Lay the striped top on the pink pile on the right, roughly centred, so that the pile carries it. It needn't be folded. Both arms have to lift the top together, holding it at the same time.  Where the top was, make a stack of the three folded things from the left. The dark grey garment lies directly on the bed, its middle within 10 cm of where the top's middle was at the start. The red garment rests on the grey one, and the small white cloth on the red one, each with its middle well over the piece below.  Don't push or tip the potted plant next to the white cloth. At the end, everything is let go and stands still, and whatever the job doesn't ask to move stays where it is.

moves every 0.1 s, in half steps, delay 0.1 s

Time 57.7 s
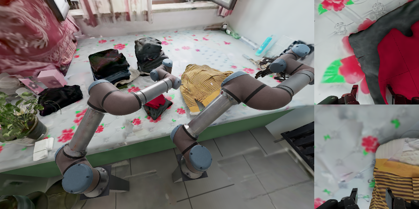C552 R713657441506592538402513483051 L513695433495600501405496470050

L482462485500500500537
L461434465505488495537
L442406447510474490537
L426392432513462484524
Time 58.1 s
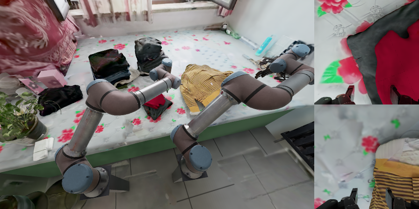C552 R713657441506592538402513483051 L510691430496600501405497468079

L412386420516454480508
L403386414516450478500
L400388410516448476500
L396390407517448474500
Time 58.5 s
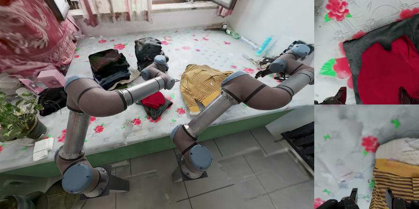C552 R713657441506592538402513483051 L502680422502600507412505453087

L397392405519448475500
L395392405519448475500
L395394405519448475500
L393394404518446477500
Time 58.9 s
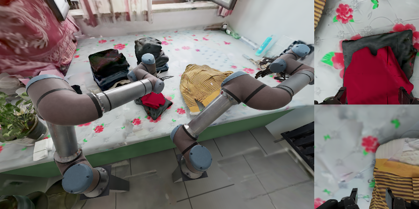C552 R713657441506592538402513483051 L489665409511598516427519434087

L393396404516446476500
L391398404516446476500
L393398402516446476500
L418422425513460482500
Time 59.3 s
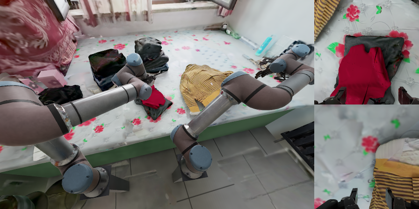C552 R713657441506592538402513483051 L478654399515596525443529423087

L444446450510472488500
L467470470505484493500
L482484485503492496500
L491492492
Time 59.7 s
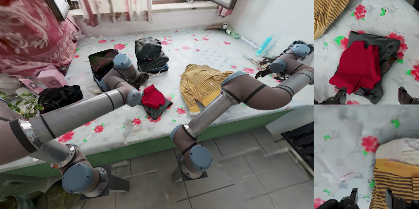C552 R713657441506592538402513483051 L470647392517594531456535417087

L494494497
L496496499
hold
hold
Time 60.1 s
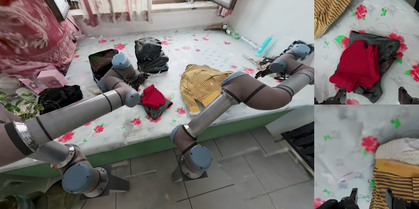C552 R713657441506592538402513483051 L469646391517593532457536417087

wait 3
L491504505500498500500
L469510513500490498500
L431520525499480496500
L382532538499464494500
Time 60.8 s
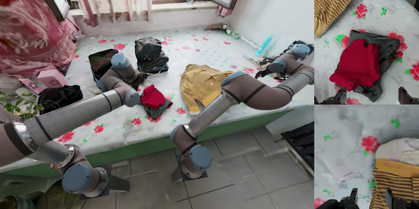C552 R713657441506592538402513483051 L467647392517593532459536416087

L329544548498450489500
L276554548498434487500
L228562544497420483500
L278550528498434487500
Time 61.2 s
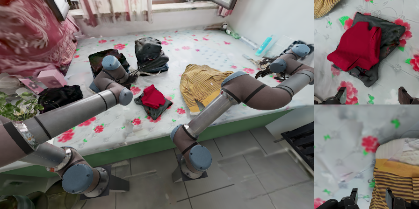C552 R713657441506592538402513483051 L449651398514593534476537410087

L248558515498426486500
L217564494499416484500
L269552488500432486500
L230562465501420484500
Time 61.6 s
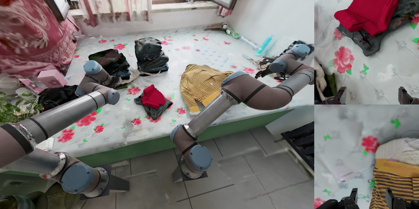C552 R713657441506592538402513483051 L414659400507593537512536407087

L301546467500440488500
L257556440501426484500
L220566405503410482500
L269554415503426484500
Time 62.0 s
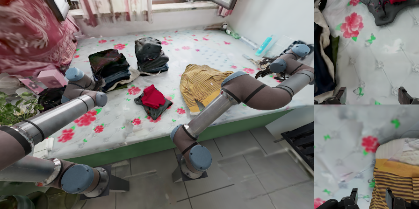C552 R713657441506592538402513483051 L389665396502592538536535414087

L241562378505412483500
L312546402504434487500
L286554363507422485500
L269562324507410483500
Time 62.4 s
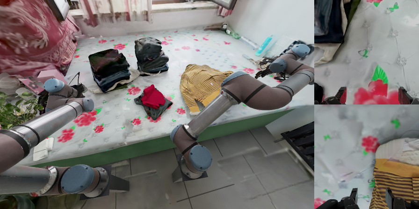C552 R713657441506592538402513483051 L360672384495592539565533431087

L313550350506424487500
L305556312509414485500
L363542356506436489500
L356548323508426487500
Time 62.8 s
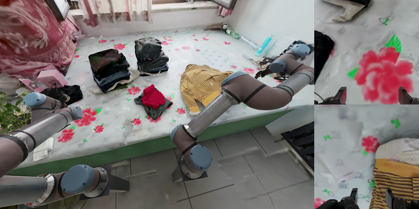C552 R713657441506592538402513483051 L332679363486591538588529462087

L357552293511418486500
L388542328508432489500
L392544305510426488500
L406544295512424488500
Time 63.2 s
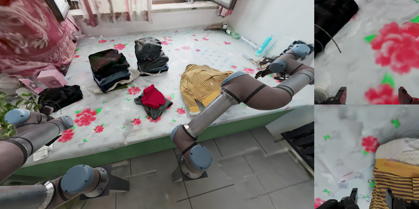C552 R713657441506592538402513483051 L318684344481591536596526487087

L416544284512422488500
L431542287514424490500
L450536307512432492500
L467530340509444493500
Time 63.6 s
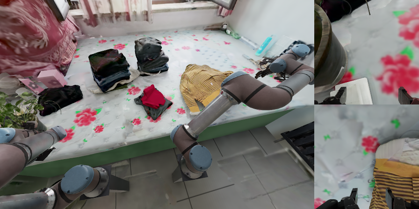C552 R713657441506592538402513483051 L306690316473590533595520522087

L480522383507458495500
L491514425505472497500
L495508457504484499500
L499502480502492498500
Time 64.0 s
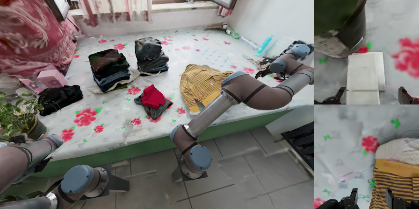C552 R713657441506592538402513483051 L304693303470590531591518537087

L500500490
hold
hold
hold
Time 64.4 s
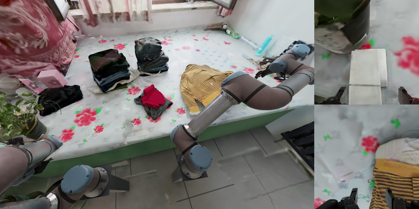C552 R713657441506592538402513483051 L304693301469590530590517540087

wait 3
L489502506503502496500
L478506508504502490500
L467508513506504487500
L463510514507504485500
L467518515506502487500
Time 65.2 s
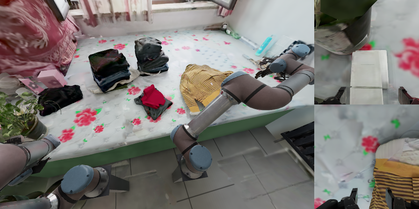C552 R713657441506592538402513483051 L301693302473591533591513539087

L473528516504502490500
L479536517
L483542517
L485544518
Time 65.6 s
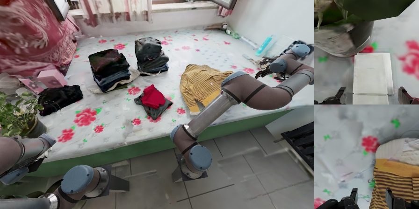C552 R713657441506592538402513483051 L299696304477591534592509539087

L487546516
L489546518
L491540517
L494530513500500500460
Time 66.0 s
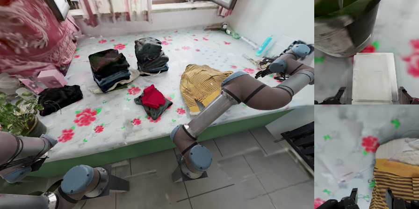C552 R713657441506592538402513483051 L297702306477591534592508539087

L495520507500500500460
L497512504500500500460
L498506502
L500504502500500502460
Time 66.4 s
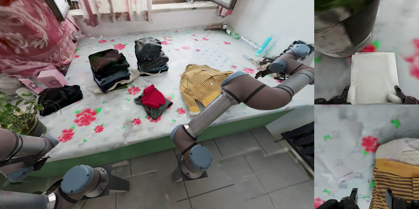C552 R713657441506592538402513483051 L296704307477591534592508539071

L500502502500500502460
L500502502500500500460
L500502500500500500460
hold
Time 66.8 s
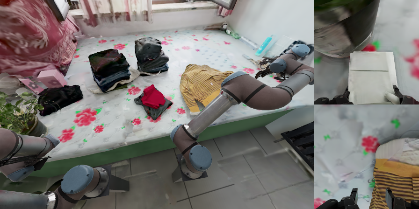C552 R713657441506592538402513483051 L296704307477591534592509539068

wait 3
L506484501
L511470504
L540440513
L567412524
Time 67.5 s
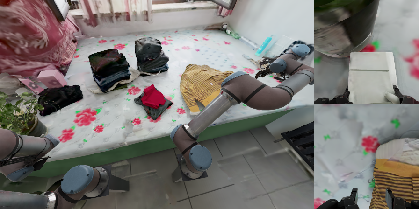C552 R713657441506592538402513483051 L297702307477591535592508539068

L594398531
L612390536
L623390540
L631392541
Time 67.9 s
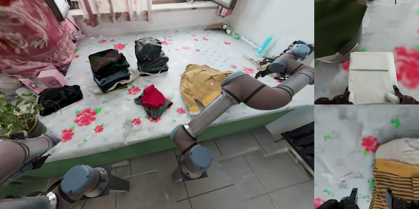C552 R713657441506592538402513483051 L307692311477591535592508539068

L635394542
L639396542
L606422531
L574448521
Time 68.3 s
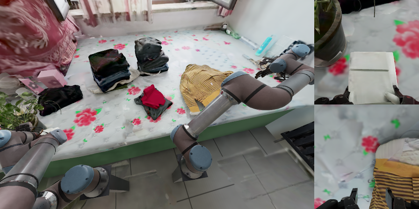C552 R713657441506592538402513483051 L322679316477591535592508539068

L541472509
L520486503
L510494502
L504498501
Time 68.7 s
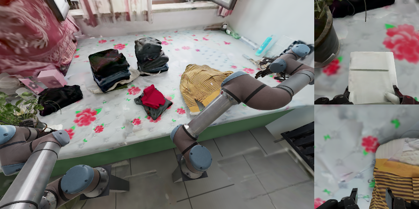C552 R713657441506592538402513483051 L329674318477591535592508539068

hold
hold
hold
hold
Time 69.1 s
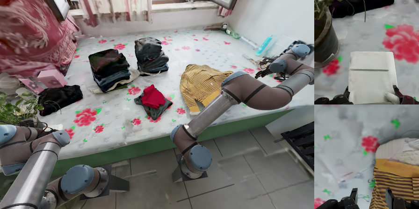C552 R713657441506592538402513483051 L330673318477591535592508539068

L502498511500504500490
L509490542500512500490
L524478594500524500490
L550464659500540500490
L583456722500554500490
L574464692500546500490
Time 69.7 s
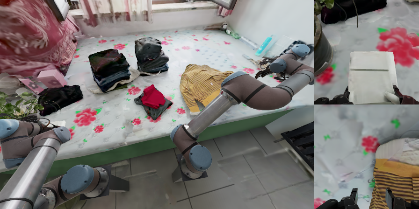C552 R713657441506592538402513483051 L333671331481591536595509528068

L614462731500558500490
L663464766500568500490
L643472720500556500490
L702476754500568500490
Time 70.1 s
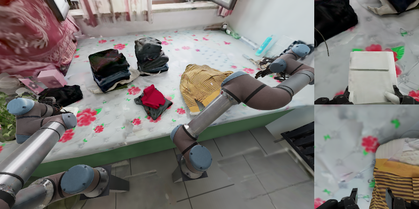C552 R713657441506592538402513483051 L347666359490591540600509504068

L660484688500552500490
L728490718500564500490
L683496664500550500490
L761502691500564498490
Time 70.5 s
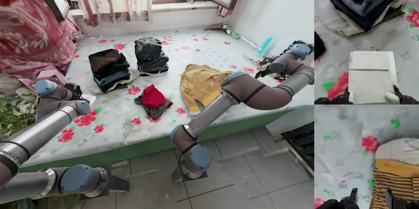C552 R713657441506592538402513483051 L366665381499591541598509483068

L708504644500548498490
L789514662500562498490
L727514619500548500490
L805524624502560500490
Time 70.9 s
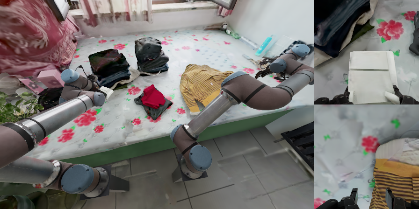C552 R713657441506592538402513483051 L398666403510591539590508458068

L738522588502546500490
L806532586502556500490
L737526559500544498490
L794538549500552498490
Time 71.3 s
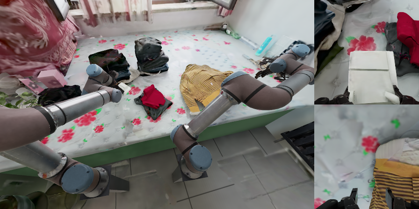C552 R713657441506592538402513483051 L430669415518591537579509440068

L724530531500540498490
L765540520500546500490
L700530508500534500490
L722536498500536500490
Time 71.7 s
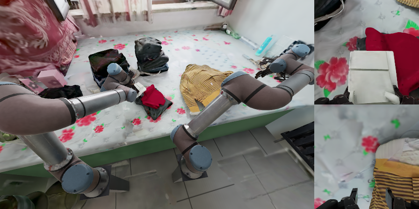C552 R713657441506592538402513483051 L459673419524591533567509426068

L713538488500536500490
L683534485500530500490
L634524489500522500490
L583516492500514498490
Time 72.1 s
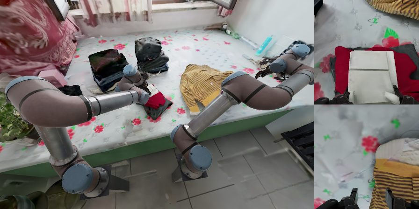C552 R713657441506592538402513483051 L480677418528591530558509419068

L545508496500508498490
L523504498
L512500500
L508500501
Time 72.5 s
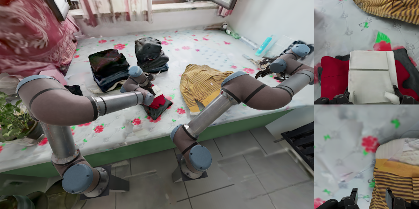C552 R713657441506592538402513483051 L487678417530591529554509417068

L504500501
hold
hold
hold
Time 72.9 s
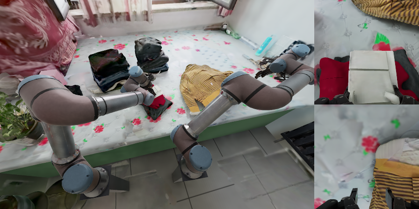C552 R713657441506592538402513483051 L488678417530591529554508416068

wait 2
L498512500
L498524500
L498536500
L498544500
L498548500
L498550500
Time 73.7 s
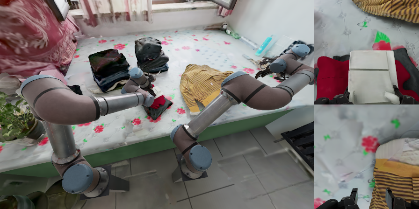C552 R713657441506592538402513483051 L488681417530591529554508416068

L498548500
L498536500500500502519
L498524500500500502519
L498514500500500502519
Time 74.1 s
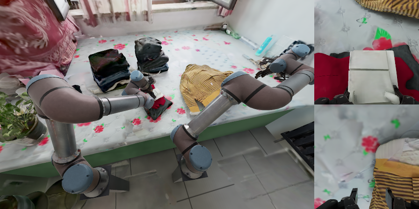C552 R713657441506592538402513483051 L488687417530591529554508416068

L498508500500500500519
L500504500500500500517
hold
hold
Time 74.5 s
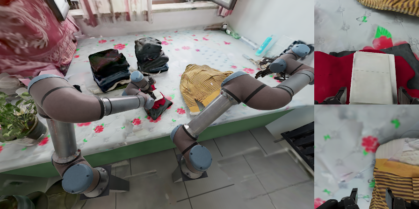C552 R713657441506592538402513483051 L488688417530591529554509416086

hold
hold
hold
hold
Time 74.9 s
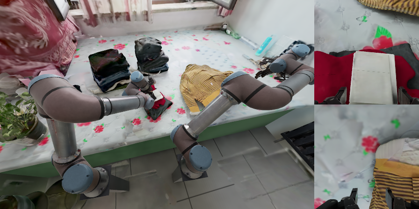C552 R713657441506592538402513483051 L488688417530591529554509416086

hold
L492456490
L481414482
L467376466
L453352453
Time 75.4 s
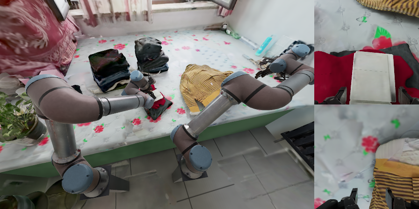C552 R713657441506592538402513483051 L487683415530591528554508416086

L439354441
L427364428
L421378419
L415388414
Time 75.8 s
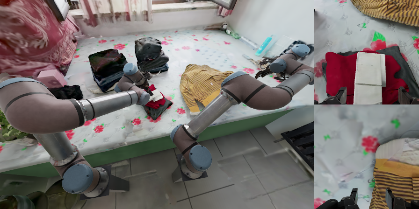C552 R713657441506592538402513483051 L481668409530591528554509416086

L412394410
L409400407
L429424429
L450450451
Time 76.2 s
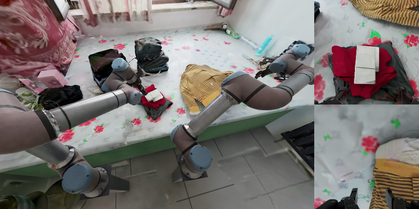C552 R713657441506592538402513483051 L470653398530591528554509416086

L471472471
L484486485
L491492492
L494494497
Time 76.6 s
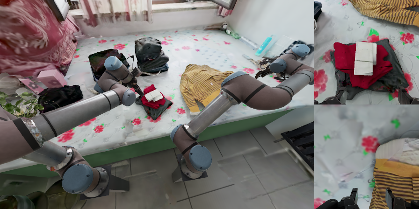C552 R713657441506592538402513483051 L467650394530591528554509416086

L496496499
hold
hold
hold
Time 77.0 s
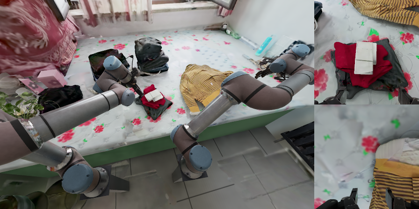C552 R713657441506592538402513483051 L466650394530591529554509416086

hold
hold
hold
hold
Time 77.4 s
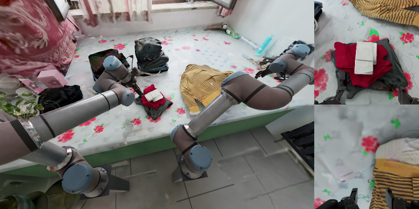C552 R713657441506592538402513483051 L466650394530591529554509416086

hold
hold
hold
hold
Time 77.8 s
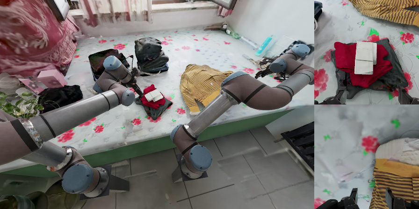C552 R713657441506592538402513483051 L466650394530591528554509416086

hold
hold
hold
hold
